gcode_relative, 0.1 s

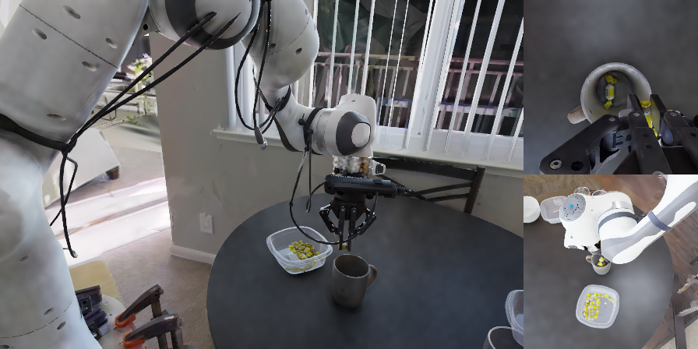R 612 -34 167, -15 -19 -97, -71 70 -2, 14. Camera 55 -484 660, 52 75 -42, 83 -56 2

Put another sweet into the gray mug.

G91 G1 X1.5 Y-2.5 Z-12.9 A0.0 B0.0 C0.0 S0.0
